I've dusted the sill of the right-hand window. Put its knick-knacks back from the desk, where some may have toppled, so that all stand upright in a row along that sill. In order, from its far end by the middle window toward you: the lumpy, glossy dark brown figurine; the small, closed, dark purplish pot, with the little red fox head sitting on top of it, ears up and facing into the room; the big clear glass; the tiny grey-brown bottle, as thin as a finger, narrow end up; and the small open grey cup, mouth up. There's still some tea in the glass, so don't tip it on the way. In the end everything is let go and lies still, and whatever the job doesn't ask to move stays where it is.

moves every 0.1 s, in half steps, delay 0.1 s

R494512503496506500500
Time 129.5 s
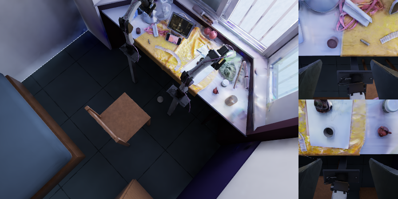C573 R631837425532590531570500428087 L501838561532587536570504429087

R485526506491514500500
R474544511487526495500
R467550511483536489500
R462552507485542478500
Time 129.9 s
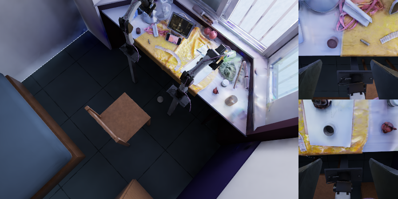C573 R627844428530593523567497426087 L501838561532587536570504429087

R469552503486548472500
R472552501492548464500
R476552503498546458500
R478552502504542454500
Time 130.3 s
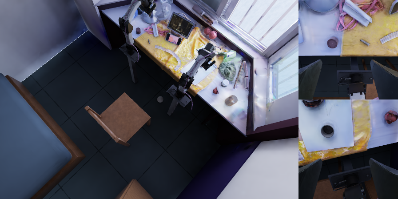C573 R618857431542590509554483418087 L501838561532587536570504429087

R482550504509540450500
R485548503517536448500
R485548506522532446500
R489546508531526446489
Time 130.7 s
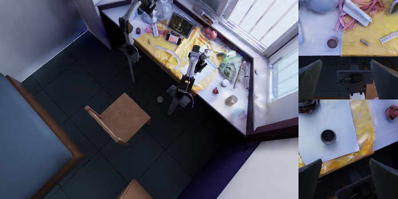C573 R611871433560580503540474412087 L501838561532587536570504429087

R490546510536522447489
R491546509539518448494
R493540510539514453500
R502518505533512463500
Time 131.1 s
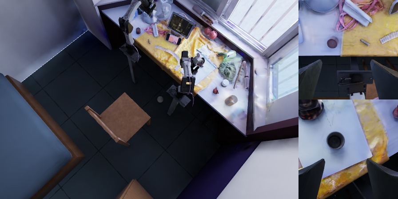C573 R606885436577564510530478407077 L501838561532587536570504429087

R503510506531510467500
R503510511531508471500
R500514509525504475500
R502510505521504477500
